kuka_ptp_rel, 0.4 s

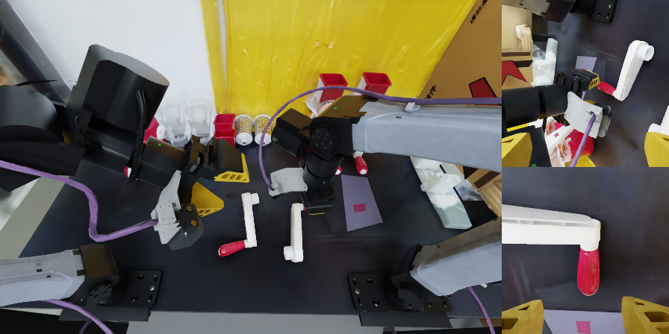R joints 49 88 64 -66 7 -46, 186 -130 95, 9 -7 -99, 99 9 8, 46. L joints -54 56 60 -47 29 103, 95 44 263, -1 -80 -60, -19 59 -79, 66. Camera -82 9 553, 61 1 -79, 1 -100 0

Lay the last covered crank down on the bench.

END
